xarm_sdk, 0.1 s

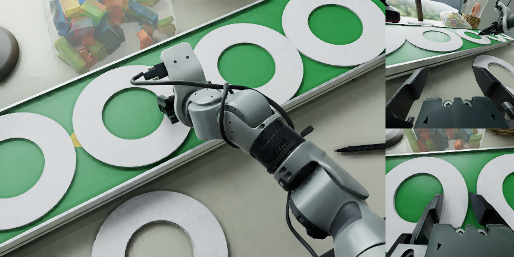R 451 -160 51, 74 -4 -67, -5 -100 0, 48. L 305 164 51, 80 -53 -28, -50 -85 19, 83. Camera 64 26 673, 44 -25 -86, -49 -87 0
right.set_servo_cartesian([450.9, -160.4, 51.2, -179.9, -47.8, -3.1])
right.set_gripper_position(492)
left.set_servo_cartesian([304.6, 163.8, 50.9, 146.2, -70.2, 1.7])
left.set_gripper_position(849)

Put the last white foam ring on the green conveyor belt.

right.set_servo_cartesian([453.0, -160.5, 50.4, -180.2, -48.4, -2.8])
right.set_gripper_position(430)
left.set_servo_cartesian([304.7, 163.9, 51.1, 146.2, -70.3, 1.8])
left.set_gripper_position(850)
